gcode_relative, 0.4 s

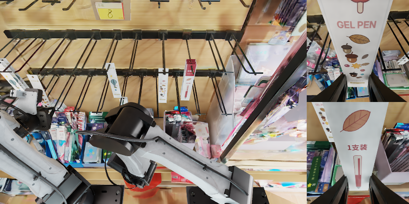R 253 65 331, 87 -2 -49, 0 -100 4, 32. L 284 388 530, 86 -2 -52, -3 -100 -2, 32. Camera -82 -1 1051, 61 2 -79, 2 -100 -1

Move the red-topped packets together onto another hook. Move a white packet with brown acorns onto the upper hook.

T1 G91 G1 X1.1 Y-5.9 Z45.3 A-0.1 B0.0 C0.1 S0.0
T2 G91 G1 X0.8 Y-45.8 Z1.0 A-0.2 B0.5 C0.0 S0.0
